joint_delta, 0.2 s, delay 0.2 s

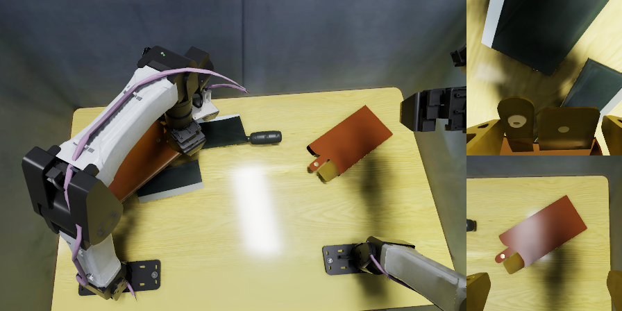R joints -11 76 97 -84 -5 -11, 269 -350 299, 46 0 -89, 1 -100 1, 88. L joints -30 122 108 -85 -5 23, 331 133 101, -8 16 -98, -81 -58 -2, 71. Camera 94 17 697, 28 -2 -96, -7 -100 0

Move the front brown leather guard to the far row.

R500500500500500500501 L539467439542437754490
